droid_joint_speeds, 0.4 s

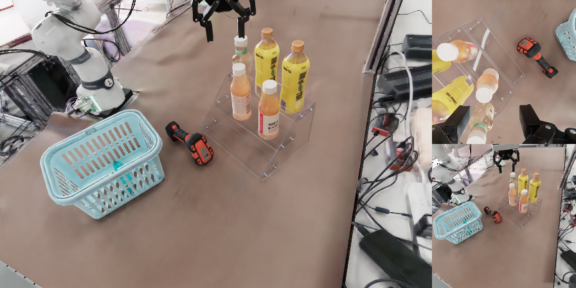R joints -3 7 2 -94 2 98 64, 586 -7 383, -4 4 -100, -91 -42 2, 64. Camera 867 -620 748, -34 56 -76, 91 39 -12

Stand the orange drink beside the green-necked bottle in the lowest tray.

[0.06, 0.01, -0.01, -0.13, -0.03, 0.19, 0.75, 0.00]
